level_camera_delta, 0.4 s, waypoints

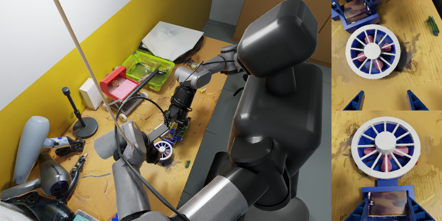R 21 814 459, -29 78 -55, -89 0 46, 41. L -45 744 333, 32 90 28, 67 0 -75, 45. Camera 866, 0 81 59, 100 0 0

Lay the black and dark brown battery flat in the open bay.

R500507500500500499459 L500500500500500500501
